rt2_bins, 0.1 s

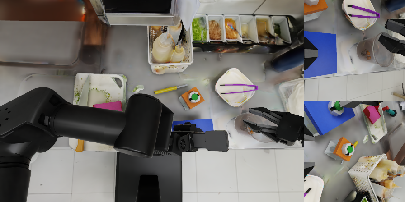R 310 -342 211, 38 66 -64, 86 -51 0, 36. L 251 -176 175, 5 -65 -76, -100 -8 0, 0. Camera 293 -6 707, 14 -1 -99, 0 -100 1

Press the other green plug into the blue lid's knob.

0 128 128 128 128 128 128 168 128 128 127 128 128 128 255
